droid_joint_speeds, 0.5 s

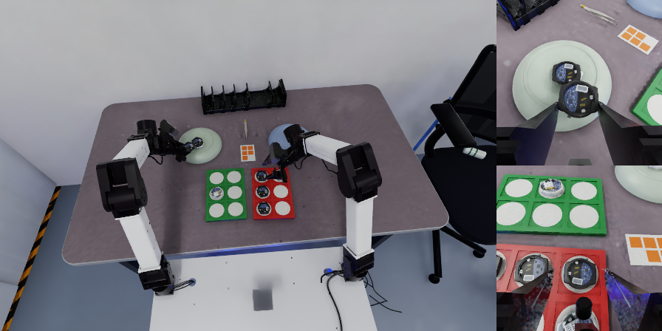R joints 18 118 82 -36 -42 -67, 377 -57 52, -1 70 -71, 100 2 0, 60. L joints 6 115 82 -26 35 44, 486 255 84, 47 -53 -71, -73 -68 2, 46. Camera -169 34 919, 55 -2 -83, -6 -100 -1

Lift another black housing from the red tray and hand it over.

[0.00, 0.01, -0.01, 0.02, 0.00, 0.00, 0.30, 0.00, 0.04, 0.02, 0.06, -0.03, -0.05, 0.63]
